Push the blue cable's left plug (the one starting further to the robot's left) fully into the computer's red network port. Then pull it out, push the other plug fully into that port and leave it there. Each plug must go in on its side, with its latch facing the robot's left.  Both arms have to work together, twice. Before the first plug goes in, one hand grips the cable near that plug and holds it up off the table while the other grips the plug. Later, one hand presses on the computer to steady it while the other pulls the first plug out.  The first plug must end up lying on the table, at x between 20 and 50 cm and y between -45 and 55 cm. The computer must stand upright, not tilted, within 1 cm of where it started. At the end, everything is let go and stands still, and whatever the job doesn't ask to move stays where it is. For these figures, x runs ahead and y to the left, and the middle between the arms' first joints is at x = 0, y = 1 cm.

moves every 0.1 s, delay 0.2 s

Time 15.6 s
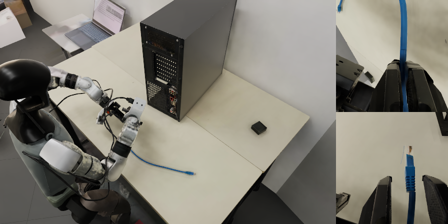C549 R463704431492543590588545487025e452693352 L459709415570561463469573561004e386663435

R501501504
R501500503
R501499502
hold
hold
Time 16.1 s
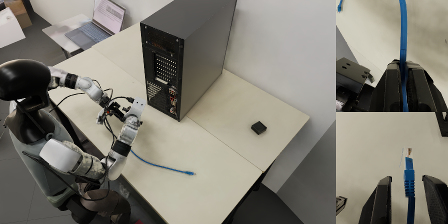C549 R463705432492543590588545486025e452693353 L459709415570561463469573561004e386663435

R501499501500500500475
R501499501500500500475
R501500501500500500488
R501500500500500500495
R500499500500500499495
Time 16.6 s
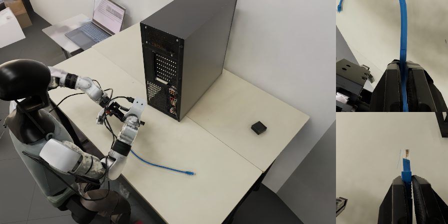C549 R463704432492543590588545486006e452693353 L459709415570561463469573561004e386663435

R501499500500500499495
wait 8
L500500500500501500520
L500500500500501500520
L500500500500500500515
hold
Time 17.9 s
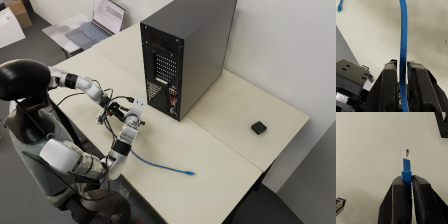C549 R463704432492543590589544487006e452693353 L459709415570561463469573560021e386663435

hold
hold
hold
L498498501
L496497502
L491492505498499499500
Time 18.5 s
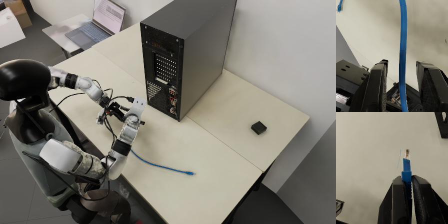C549 R463704432492543590589544487006e452693353 L459709415570561463469573561023e385662436

R501500500 L488488505496499499500
R506499499498502499495 L484482506492497499500
R511497497496504497495 L483480505488495499500
R520495495494508495495 L487480506484492498500
R525493493493510493495 L492481505481490497500
